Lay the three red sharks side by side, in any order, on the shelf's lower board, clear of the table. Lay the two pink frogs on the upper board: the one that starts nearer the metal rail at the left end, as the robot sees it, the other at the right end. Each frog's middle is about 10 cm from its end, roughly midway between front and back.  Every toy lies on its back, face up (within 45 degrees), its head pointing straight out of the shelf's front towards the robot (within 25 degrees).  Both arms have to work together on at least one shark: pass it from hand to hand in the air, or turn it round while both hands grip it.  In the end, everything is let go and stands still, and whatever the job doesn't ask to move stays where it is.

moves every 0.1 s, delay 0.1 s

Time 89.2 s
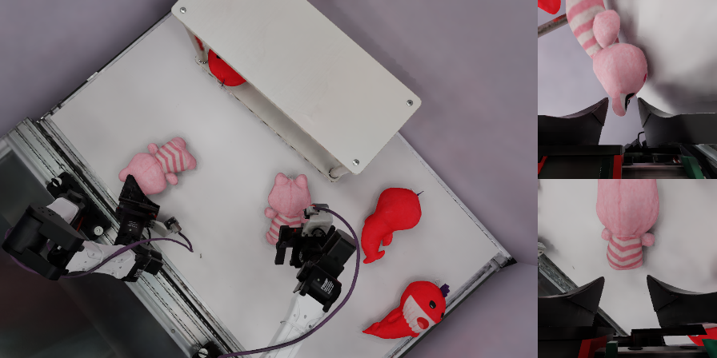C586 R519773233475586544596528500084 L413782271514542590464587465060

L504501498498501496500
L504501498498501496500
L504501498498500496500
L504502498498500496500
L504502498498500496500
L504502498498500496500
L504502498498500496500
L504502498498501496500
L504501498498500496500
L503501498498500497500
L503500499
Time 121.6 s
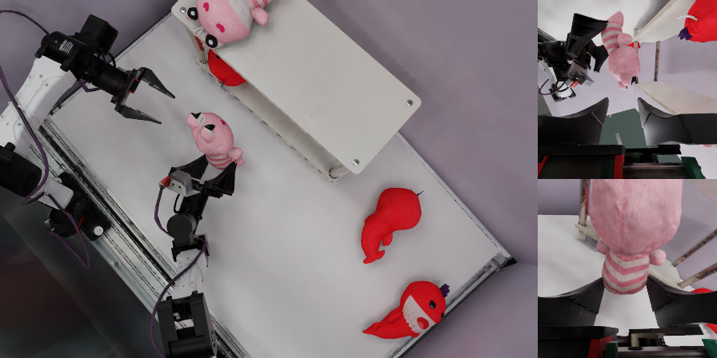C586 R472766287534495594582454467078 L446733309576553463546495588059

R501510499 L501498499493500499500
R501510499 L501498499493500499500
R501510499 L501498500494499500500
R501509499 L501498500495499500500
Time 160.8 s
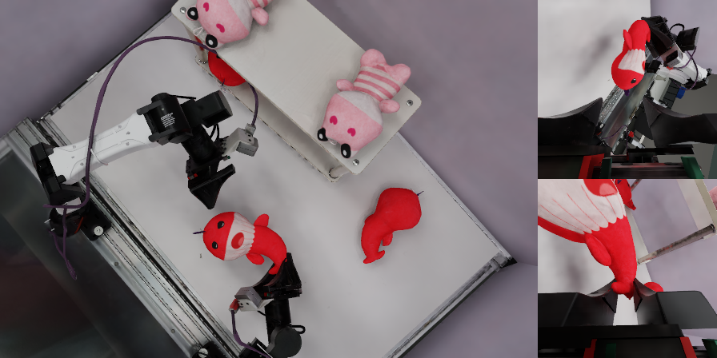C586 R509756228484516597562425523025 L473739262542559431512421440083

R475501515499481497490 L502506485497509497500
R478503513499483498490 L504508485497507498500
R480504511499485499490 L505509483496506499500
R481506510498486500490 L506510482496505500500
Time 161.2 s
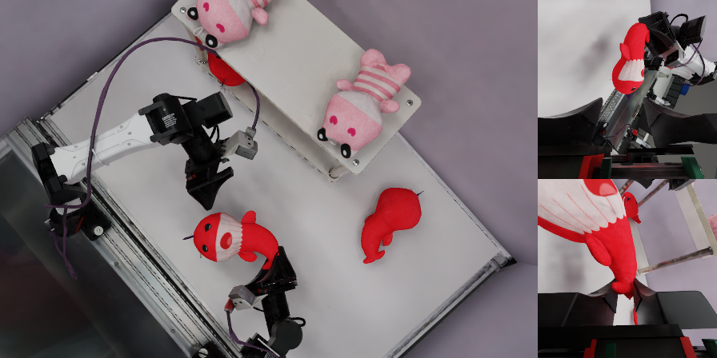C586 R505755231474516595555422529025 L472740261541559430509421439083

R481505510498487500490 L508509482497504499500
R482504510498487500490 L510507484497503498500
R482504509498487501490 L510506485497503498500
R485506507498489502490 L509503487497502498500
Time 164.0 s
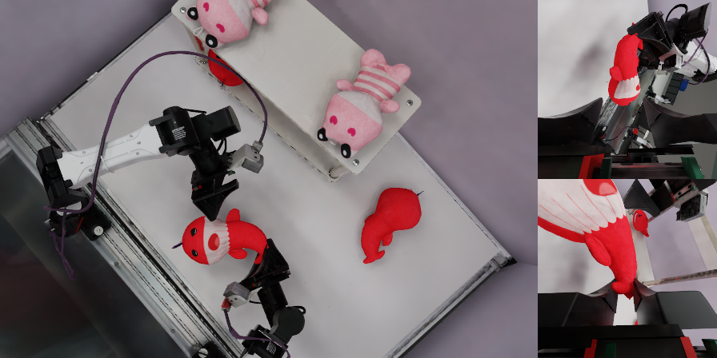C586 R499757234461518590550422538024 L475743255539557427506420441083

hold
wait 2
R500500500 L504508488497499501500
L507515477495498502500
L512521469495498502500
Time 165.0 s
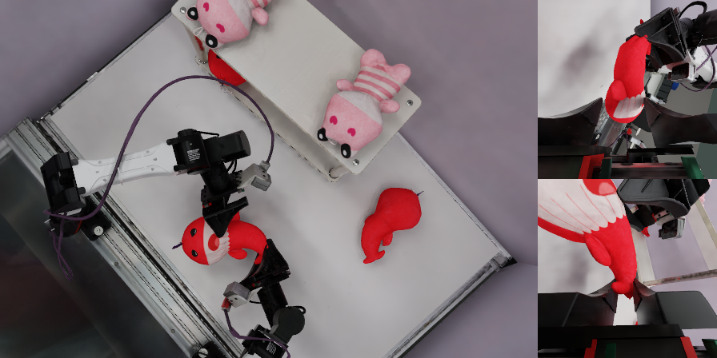C586 R499757234461518590551423538024 L478753244535554424511416446083

L513502485502498495500
L510500489503498495500
L509501490504499496500
L509499494504498496500
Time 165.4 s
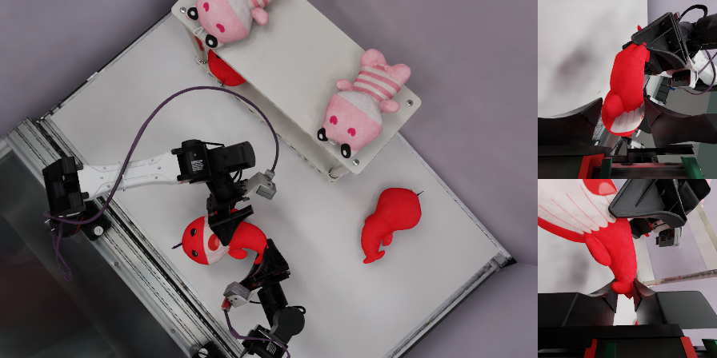C586 R499757234461518590550422537024 L480756239536552422511415448083

L509499495505498496500
R500502499 L507501495504498496500
R500502499 L506502495504498497500
R500502499 L505501498504498497500
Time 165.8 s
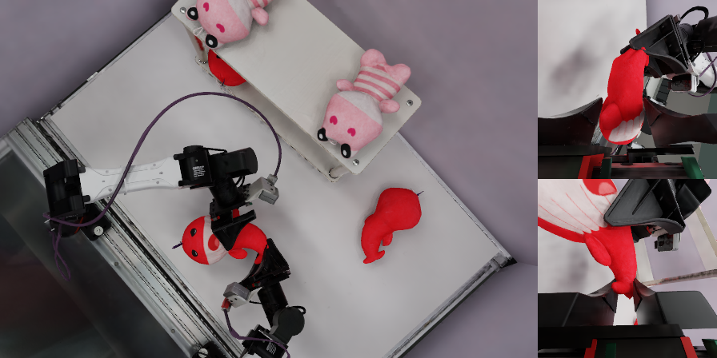C586 R499756234461517590550422537024 L482757236536551422510415448083

R500503499 L506500498505498497500
R500503499 L507500498505498497500
R500503499 L505501498505498497500
R500503499 L504500500504498498500
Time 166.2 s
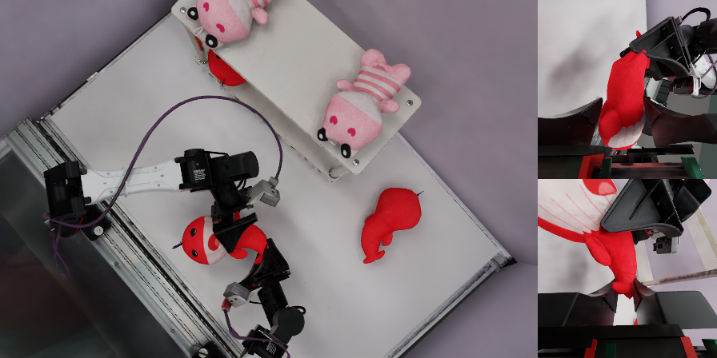C586 R499756234461517590550421537024 L483757235537551423509415448083

R500503499 L503500502504498498500
R500503499 L503498503504498498500
R500503499 L503498503505499498500
R500503499 L503498503505499498500
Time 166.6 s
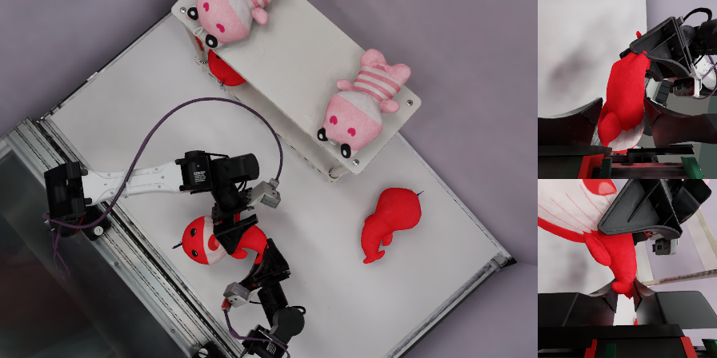C586 R499756234461517590550421537024 L483758235537552423510415448083

R500503499 L503498503505499498500
R500503499 L503498503504499498500
R500503499 L503498503504499498500
R500503499 L503498503504499498500
R500503499 L503498503504499498500
R500503499 L503498503504499497500
R499503499 L503498503504499497500
R500503499 L502497502503499498500
R500503499 L502496502503499497500
R500503499 L502496501503500497500
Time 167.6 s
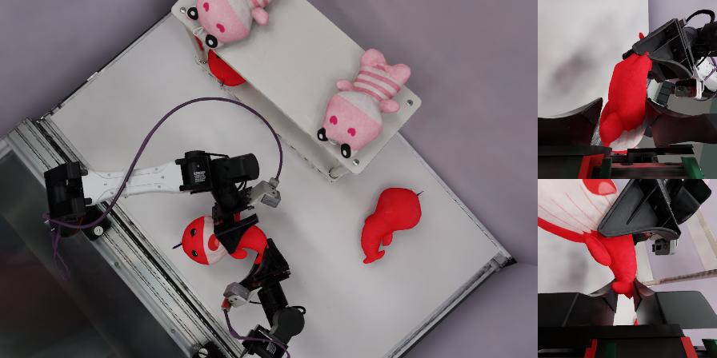C586 R499756234461517590550421537024 L483758235538553424511416447083

R500503499 L502496501502500497500
R500503499 L502495501502500497500
R499503499 L502495501502500497500
R500503499 L502495501502500497500
R500503499 L502495501502500497500
R500502499 L502495501502500497500
L502495501502500497500
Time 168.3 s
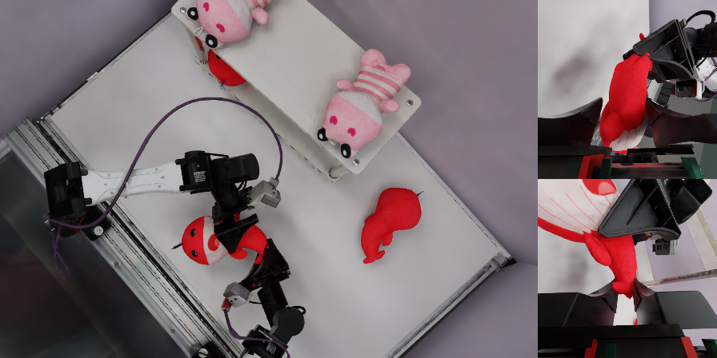C586 R499756234461517590550422537024 L483759235538553424511416446083

L501495501502500497500
R500502499 L501494500
L501494500
L501494500
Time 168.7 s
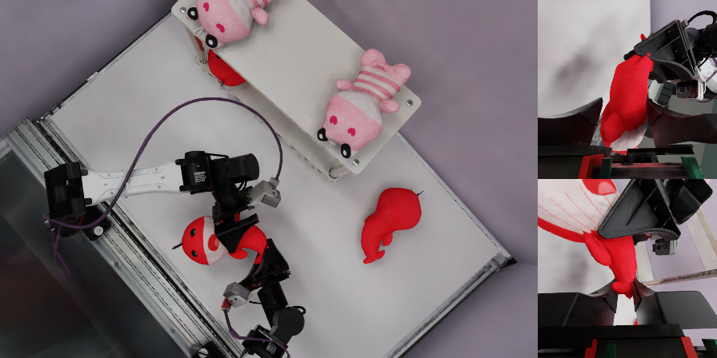C586 R499757234461517590550422537024 L483759235538554425511417446083

L501491501
L502487501
L502488501
L501489501
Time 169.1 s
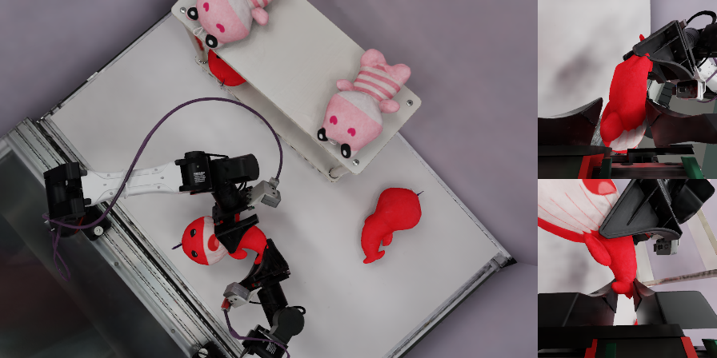C586 R499757234461517590550422537024 L484758235539554425510417445083

L499492500
L499493500
L499494500500500500460
L499494500500500500460
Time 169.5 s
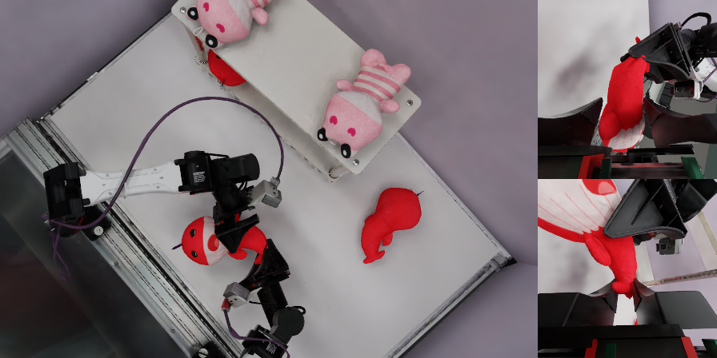C586 R499757234461517590550422537024 L484758236539554425509417445073

L499494500500500500460
L498494501499500500460
L498494501499500500460
L498495501499500500460
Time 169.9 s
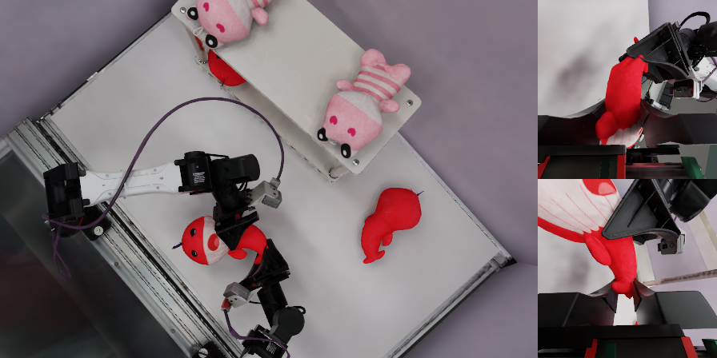C586 R499757234460518590550422537024 L484757235539554425509417445057

L498495500
L498495500
L498494500
L498495500
L498494500
L498495500
L498495500
L498495500
L498494500
L498495501
L498495500
L498495500
L498495499
L498495500
L498495499
L498495500
L498495499
L498495500
L498495499
L498495500
L498495499
L498495500
L498495499
L498495500
L498495499
R500499500500500500540 L498495500
R500499500500500500540 L498495500
R500499500500500500540 L498495500
R500499500500500500510 L499494499
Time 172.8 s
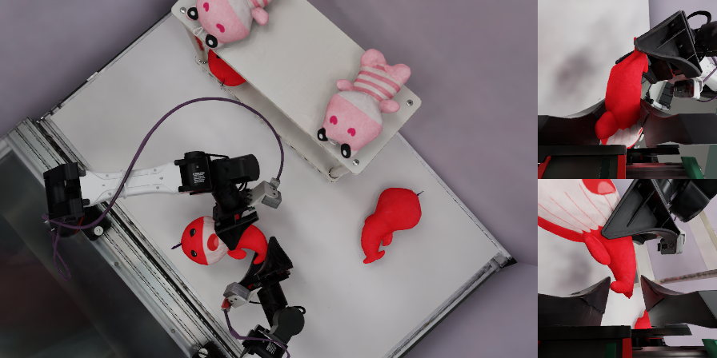C586 R499757234460518590550422537063 L484758235539554425509417444057

R500499500500500500505 L499494499
L499494500
L499494500
L499494500
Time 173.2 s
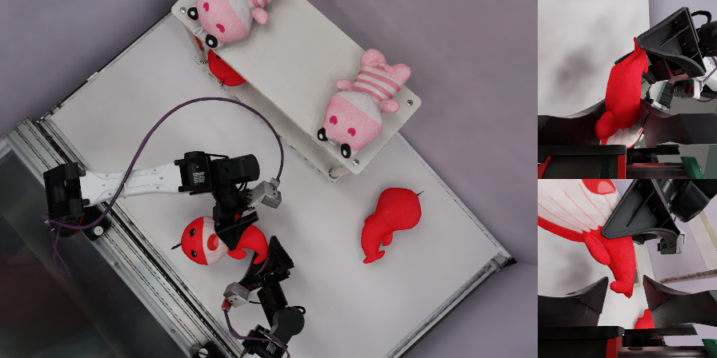C586 R499757234460518590550422538068 L484758235538554425509417445057

L500494499
R505497489 L500494499
R510495477 L500494499
R515492466 L500494500
R515494460 L500494500
R508500462498497502500 L506497510498496499490
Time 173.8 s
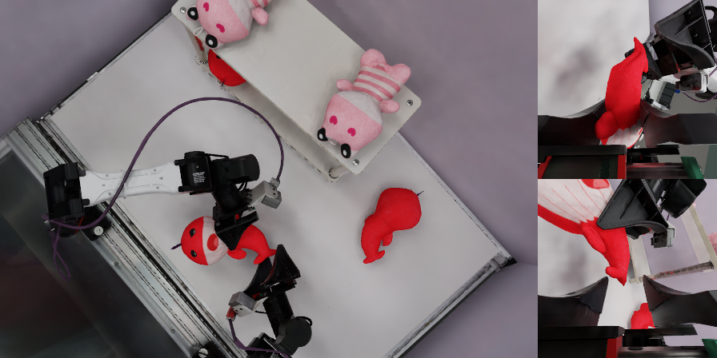C586 R505753226464516592549420534068 L484757235539554425509417444057

R504505465496496503500 L513499520497492498490
R505506469496498503500 L520502531496488497490
R510503471496502502500 L527504542494484496490
R512499475497504501500 L527508543494484497490
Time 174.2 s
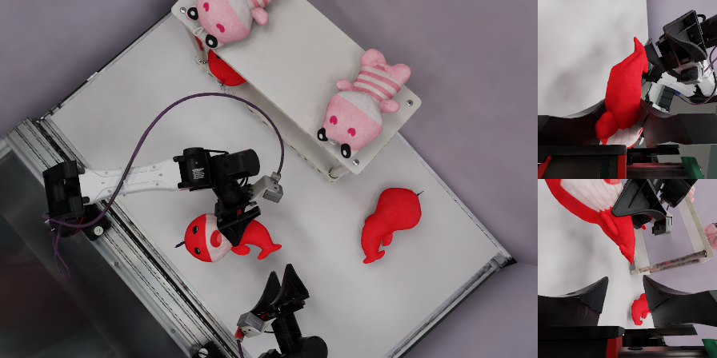C586 R510754216465519592551421536068 L488756241546552428510417446057

R516501479496507501500 L527512542492484497490
R518503484494509500500 L526518539491485499490
R522506487493512500500 L526523540490485500490
R525507491492515499500 L527525542490485500490
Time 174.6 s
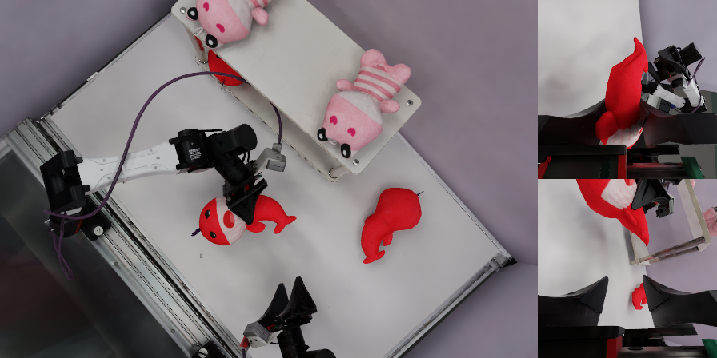C586 R515755210473523594553423534068 L496755254560547435513414450057

R528508493492517498500 L527525543490485499490
R530508495491518498500 L526522543490485499490
R532510496491519498500 L527521543491485498490
R532511498492520498500 L528520543491484498490
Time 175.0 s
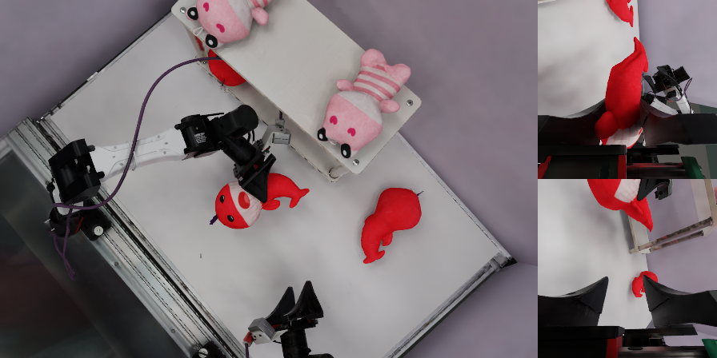C586 R521757209487530594556424533068 L504758266571541443517411458057

R532511499492521497500 L530518544491484497490
R532512500493521498500 L534514544492483496490
R529515502493521498500 L538510546494482496490
R528517502493521499500 L540505547495482495490
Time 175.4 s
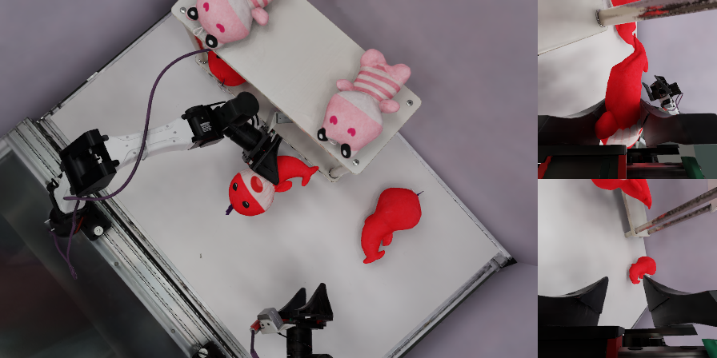C586 R529758208504537593558423528068 L511762276579536450521408467057

R529519502493522499500 L543501545496482495490
R530518502493522499500 L544500543497482495490
R530517501494522498500 L545501540497482496490
R532518502494524498500 L545502538498482498490
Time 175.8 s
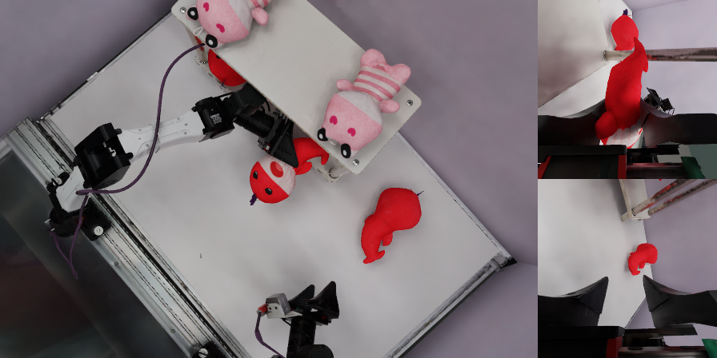C586 R536763209520543588561424524068 L523759286587531461520406471057

R535517502494526497500 L545503537499482499490
R530513502496523497500 L536506531499485500490
R534511503496524495500 L530511526499487502490
R538506505497526493500 L527518522498488504490
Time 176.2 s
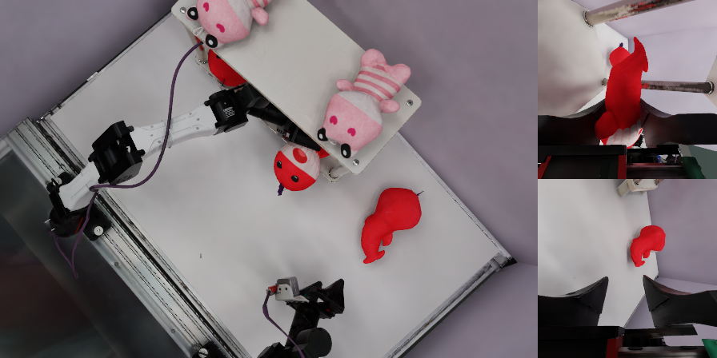C586 R542770210535551579565426519068 L534754295592527473520406472057

R541506509498526492500 L525523521498490504490
R542503512499525492500 L522528520498492504490
R535493509502519492500 L514529516497494505490
R532490510503516492500 L511530513497496504490
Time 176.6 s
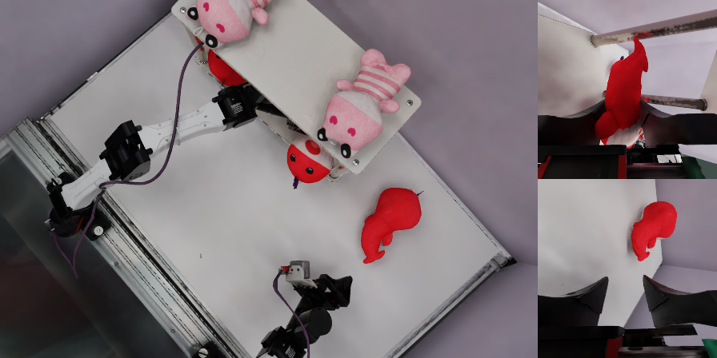C586 R549777211549556566566426514068 L541756300594528479522406473056

R528489512504513492500 L509529512497497504490
R526492515504511493500 L509526512498497502490
R520494513504508494500 L508524509498498502490
R517493512505506495500 L506524509498498503490
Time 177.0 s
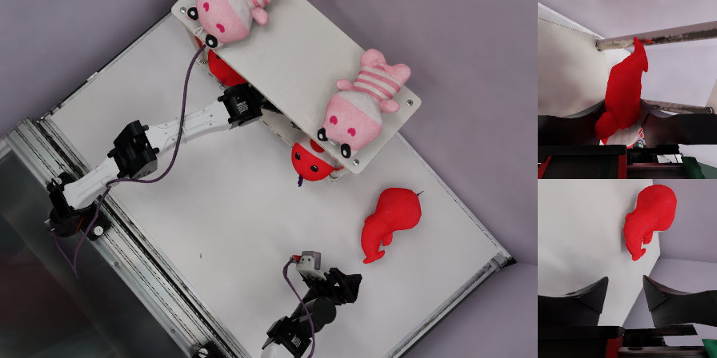C586 R555779213556556561565424510068 L543759301593529479523406474056

R516490513506505495500 L506522509498498502490
R516490515506504495500 L505521510498498502490
R516491515506504495500 L505522510498498502490
R515492514505503496500 L505523510498498502490
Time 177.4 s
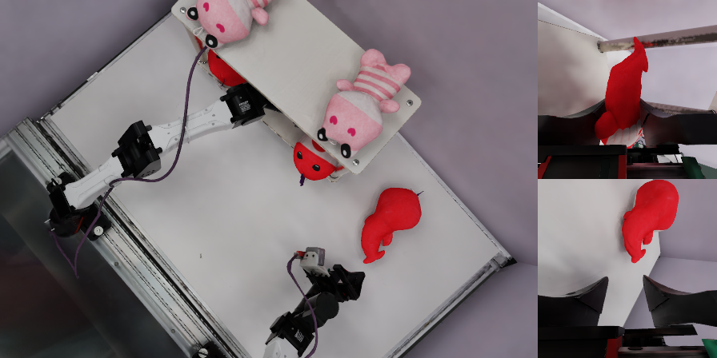C586 R557780214558555560564424509068 L544759301593529479524406474056

R514492514505503496500 L504523510498498502490
R512490513505503496500 L503523510498498502490
R510489511505503496500 L502521509498498502490
R509489509505503496500 L502520508498498501490
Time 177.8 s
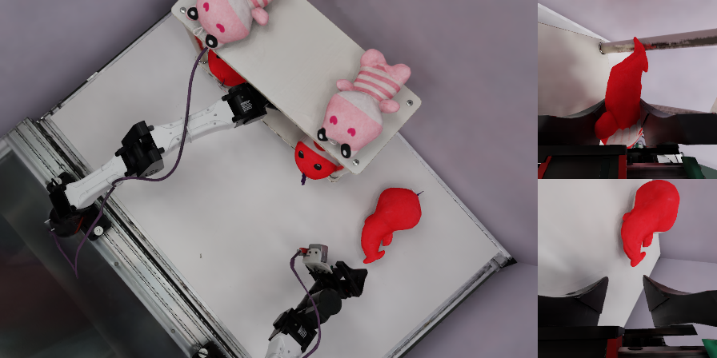C586 R558780216558555560564424508068 L544760302593530479524406474056

R508489509505503496500 L501520508498498501490
R508489509505503496500 L501519508
R508489509505503496500 L501520508
R508490508505503496500 L501520508
R508490508505503496500 L501520508
R507491508505503497500 L501520508
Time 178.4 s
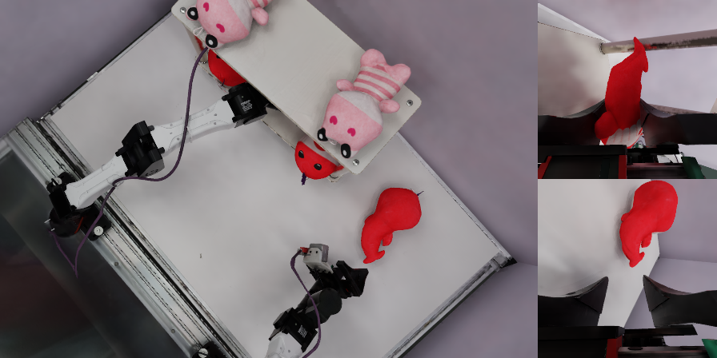C586 R559780216559554561563423507068 L544760302593530479524406474056

R506491507504502497500 L501520508
R505492506504502497500 L501519508
R505493506503502498500 L501519507
R505493506503502498500 L501518506
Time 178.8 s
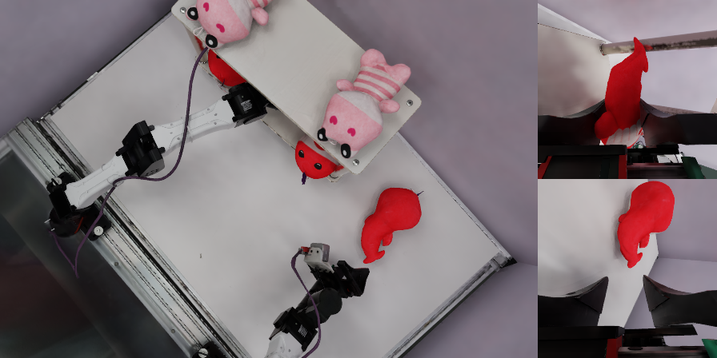C586 R559779217559553561563422506068 L545762303593530480524406474056

R504494506503502498500 L501514504
R504495505503502498500 L501512504
R503495505502501498500 L501510504
R504495505502501498500 L501510504
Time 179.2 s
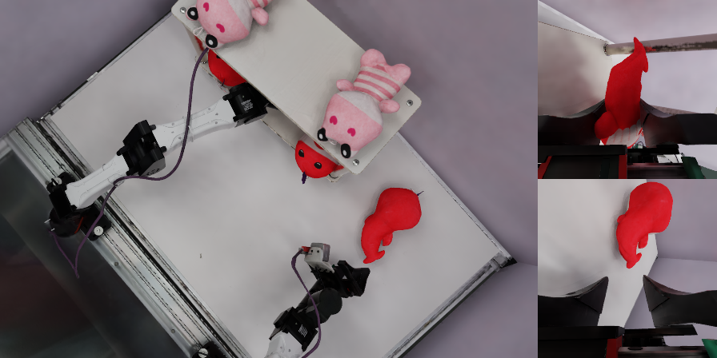C586 R559779217559552561563422506068 L545763303593530480525406475056

R504495505502501498500 L501509504
R504495505502501498500 L501508504
R504495505502501498500 L501507503
R504495505502501498500 L501507504
R503495504502501498500 L500506504
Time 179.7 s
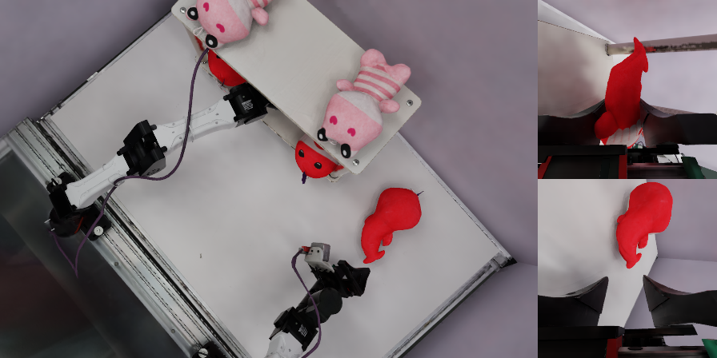C586 R560779217560552561563422505068 L545764303593530480525406475056

R502496503 L500505503
R501497502 L500505503
R501498501 L500505503
L500505503
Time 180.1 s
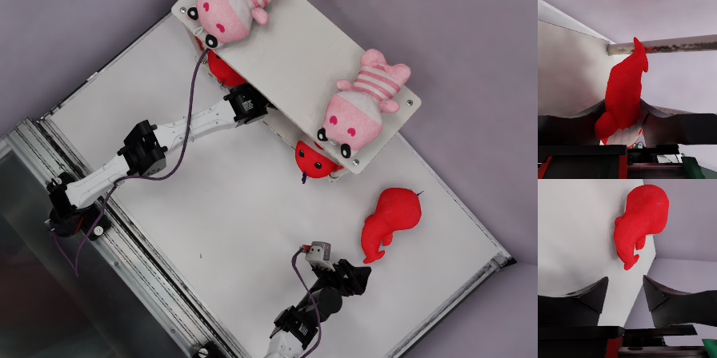C586 R560778218561551561561421505068 L545764303593530480525406475056

L500505503
R508505508 L500502503500499501528
R514511515501499501500 L501499503500499501528
R521517522 L501499503500499500527
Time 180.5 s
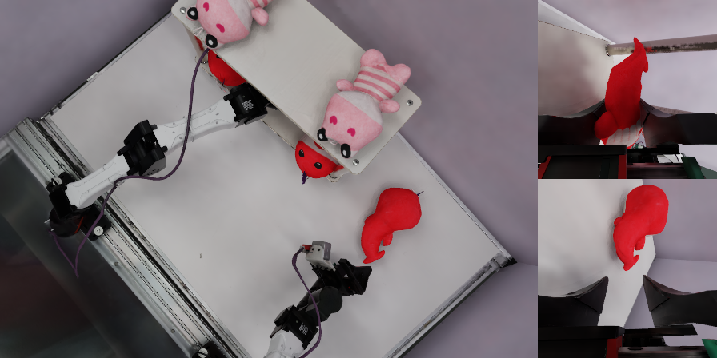C586 R562779220561551561561421504068 L545764303593530480525406475080

R524519524 L500499503
R523515523 L500501503
R521511520 L500501503
R515506514 L496499505
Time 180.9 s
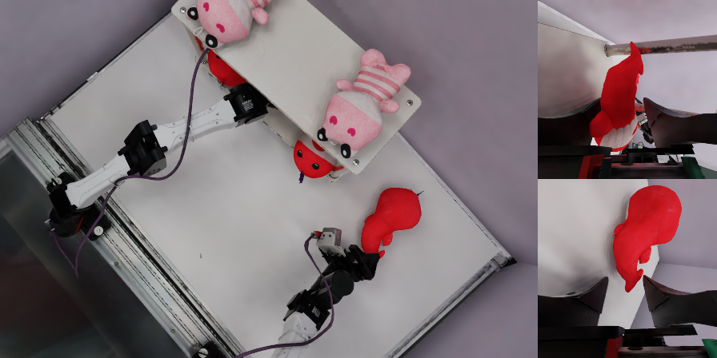C586 R569786227560552561562422505068 L545763303593530480524406475083

R511504509 L492496507
R506501504 L486494511
R504500502 L481489514
R502499500 L479474516
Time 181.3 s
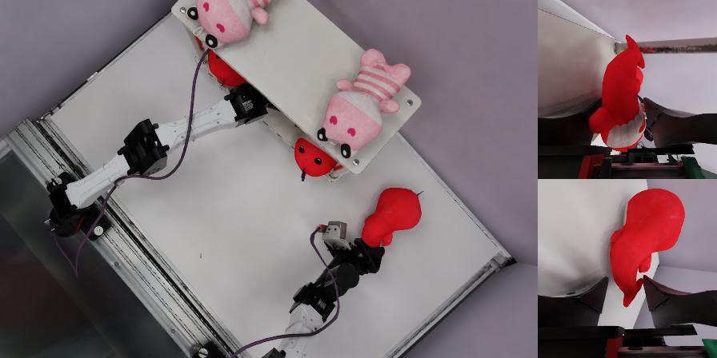C586 R571787229560551561562422505068 L543770304592533479529407478083

R502499500 L479468516503499497500
L482467513504500496500
L487469507504501495500
R502500499501500500460 L489471504504502495500
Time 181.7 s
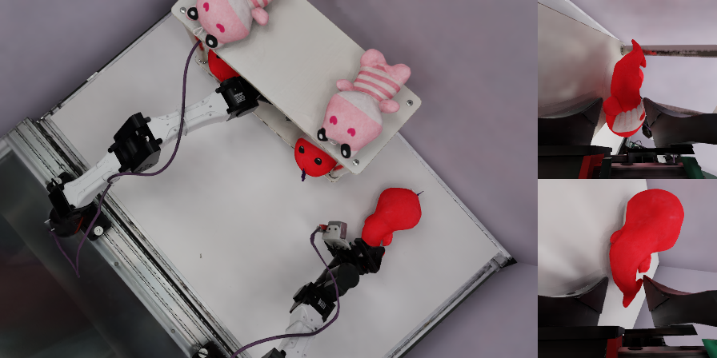C586 R571787229560551561562422505068 L537767309592534481530407480083

R502500499501500500460 L490474502504502495500
R501500499501500500460 L489474504504502496500
R501500499501500500462 L488474506504501496500
R501499499501500500463 L488471507504501495500
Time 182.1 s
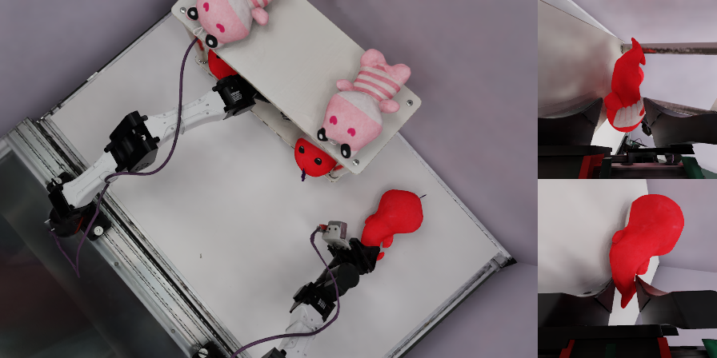C586 R571787230560551561562422505038 L536767310592534480530407480083

R501499499501500500463 L488471506504501495500
R501499499 L491472504504501495500
L494473502505501495500
L496475501504502496500
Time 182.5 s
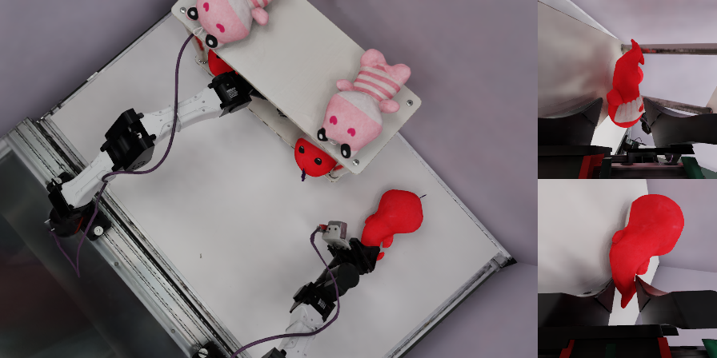C586 R571787230560551561562422505038 L534766311592533481529407480083

L496476500504502496500
L496476500504501496500
L496476501504501496500
L496476501504501497500
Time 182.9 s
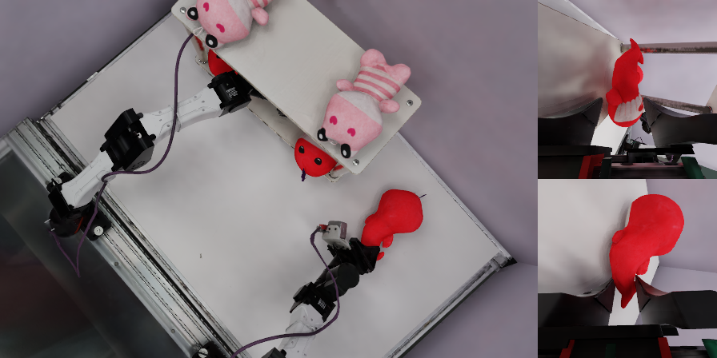C586 R571787230560551562562422504038 L534766311592533480529407479083

L496476501504501497500
L496476501504501497500
L496476501503501497500
L496476501503501497500
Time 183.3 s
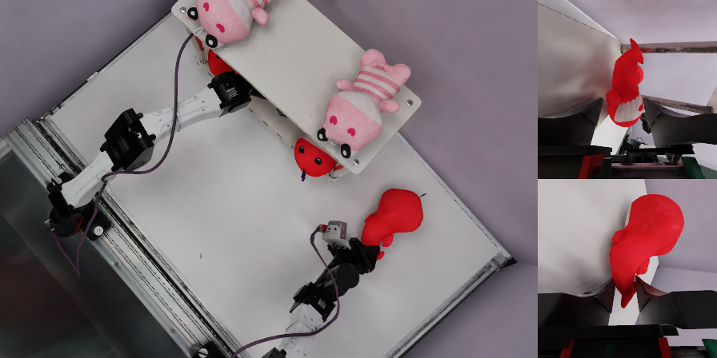C586 R571787230560550562562421504038 L534766311592533480529407478083

L497477501503501497500
L497480501502500497500
L497482501502500498500
L497483501
